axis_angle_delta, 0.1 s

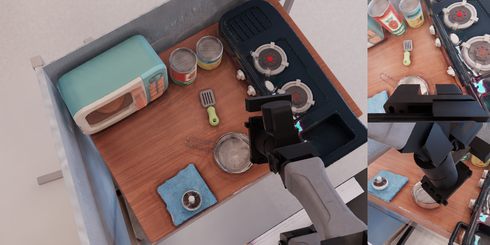R 241 -57 29, 50 -6 -86, -34 -93 -13, 4. Camera 88 225 1117, 26 -16 -95, -51 -86 0

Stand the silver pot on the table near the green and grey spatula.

position: 0.0 0.0 -0.2; rotation: -0.10 0.19 0.98 0.3; gripper: 0.0
